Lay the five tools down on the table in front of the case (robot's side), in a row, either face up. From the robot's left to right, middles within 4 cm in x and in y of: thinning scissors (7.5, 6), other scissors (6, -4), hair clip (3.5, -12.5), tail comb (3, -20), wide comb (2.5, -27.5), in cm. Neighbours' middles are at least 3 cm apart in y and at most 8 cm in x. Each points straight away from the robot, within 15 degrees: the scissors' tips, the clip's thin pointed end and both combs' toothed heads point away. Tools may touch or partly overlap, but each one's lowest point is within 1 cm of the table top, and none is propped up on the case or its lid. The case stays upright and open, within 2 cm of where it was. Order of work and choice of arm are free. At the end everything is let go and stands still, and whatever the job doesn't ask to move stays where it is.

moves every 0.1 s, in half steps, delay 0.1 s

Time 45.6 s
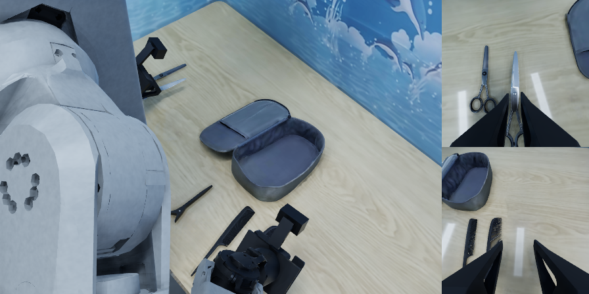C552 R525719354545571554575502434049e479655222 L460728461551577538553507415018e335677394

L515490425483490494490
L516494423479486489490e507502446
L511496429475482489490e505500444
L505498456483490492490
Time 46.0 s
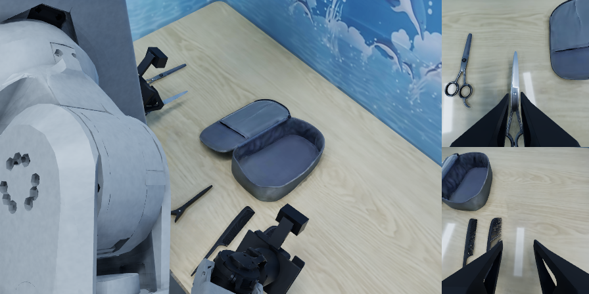C552 R525719354545571554575502434049e479655222 L463726447552579532560493421018e337678382

L507498457483488490490
L509500443477482487490e504494450
L513504425472478484490e501490444
L516508417472482482490
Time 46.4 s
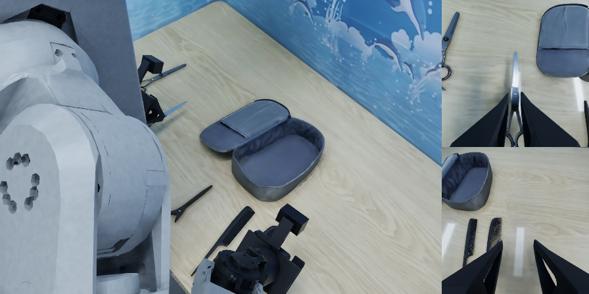C552 R525719354545571554575502434049e479655222 L464726437555579527568477430018e339678372

L513512429476482483490
L512514433478484485490e495484455
L511514443483488488490e489486478
L509520459491494493490
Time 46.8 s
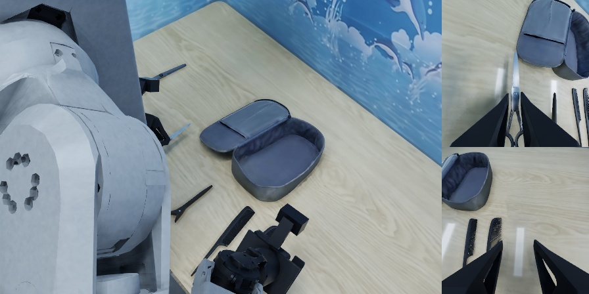C552 R525719354545571554575502434049e479655222 L468727422562576520571458444018e339675362

L505522474
L507520477
L509514477498498498490
L508512483e495500507
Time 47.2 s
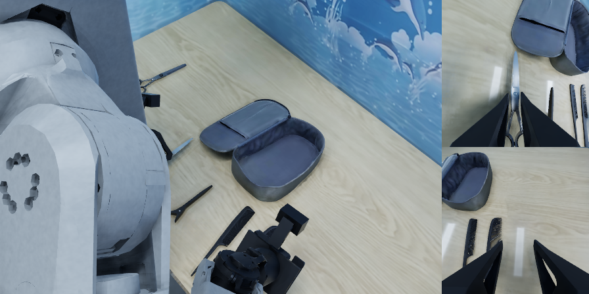C552 R525719354545571554575502434049e479655222 L470731416563575520571455447018e338674360

L506512487498498498490e494500513
L503510488
L503510492
L505508491
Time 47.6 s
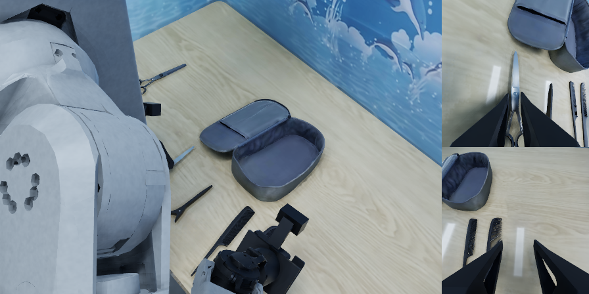C552 R525719354545571554575502434049e479655222 L470734413563575520572454448018e337674360

L505506491498500498490
L505504495e497502512
Le497502512
hold
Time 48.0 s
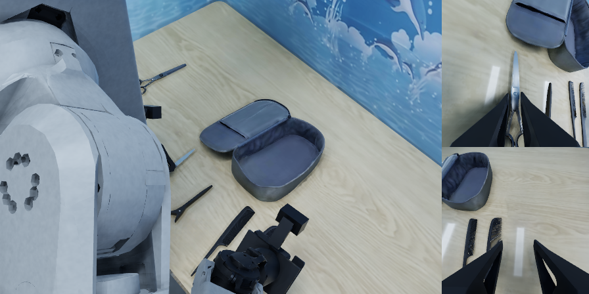C552 R525719354545571554575502434049e479655222 L471734411564575519571453448018e337674360

hold
hold
L500502500500500500516
L500502500500500500516
